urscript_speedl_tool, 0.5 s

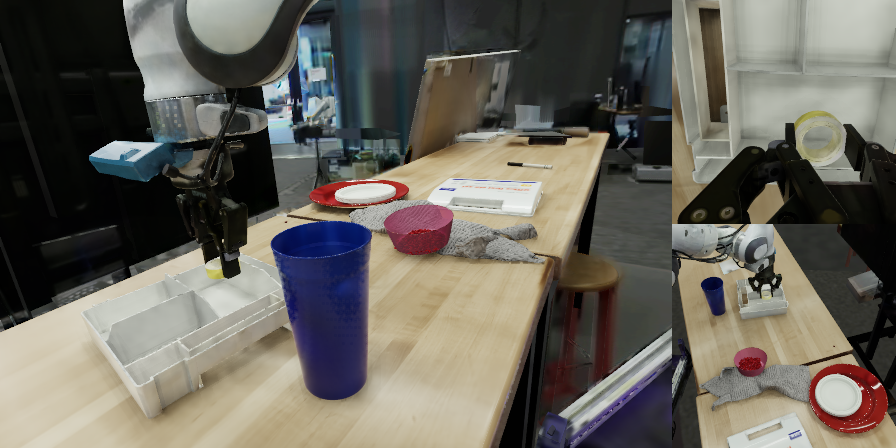R -171 202 464, 1 100 0, -72 0 69, 45. Camera 268, -3 32 95, 100 8 0

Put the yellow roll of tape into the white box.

speedl(in_tool([0.000, -0.001, 0.052, 0.00, 0.00, 0.00]), a=5)
rq_move(163)
